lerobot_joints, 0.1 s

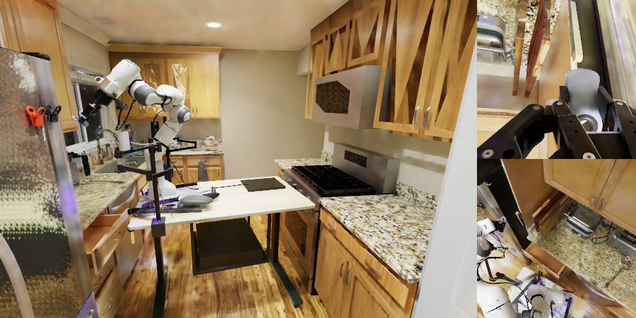R joints 13 -41 45 -113 -6 110 53, 230 432 598, 68 6 -73, -8 100 1, 30. Camera -204 1583 663, -24 -94 -24, -97 25 0
{"j1.pos": 12.9, "j2.pos": -41.2, "j3.pos": 45.2, "j4.pos": -112.9, "j5.pos": -5.8, "j6.pos": 110.4, "j7.pos": 53.1, "grip.pos": 36}

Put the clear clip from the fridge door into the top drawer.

{"j1.pos": 16.3, "j2.pos": -40.1, "j3.pos": 41.0, "j4.pos": -119.1, "j5.pos": -2.2, "j6.pos": 111.9, "j7.pos": 50.4, "grip.pos": 0}
